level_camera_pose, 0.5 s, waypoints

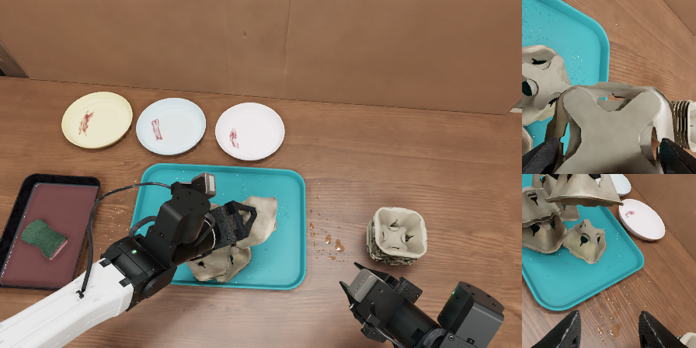R 167 630 145, -51 47 72, 58 -42 69, 37. L -26 672 267, 60 59 54, 70 -71 1, 62. Camera 847, 2 88 47, 100 -2 0
R542657286449547572558458569037 L494668317560559554570429501062

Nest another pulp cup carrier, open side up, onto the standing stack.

R524653280419522554553487584038 L490658302567531567537407506021
